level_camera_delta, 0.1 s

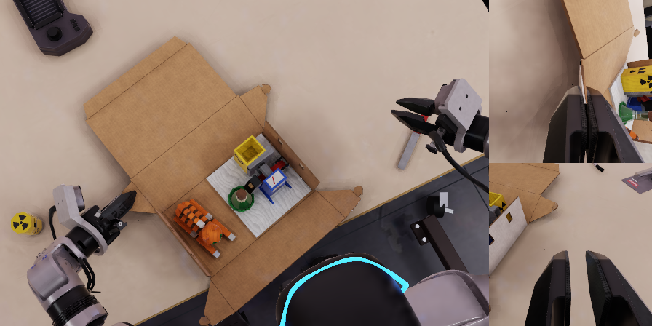R 236 767 254, -79 43 45, 50 1 87, 15. L -191 886 140, 53 47 71, 60 -80 8, 2. Camera 918, 0 98 22, 100 0 0

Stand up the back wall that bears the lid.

R500500500500500500501 L500500500501500501498
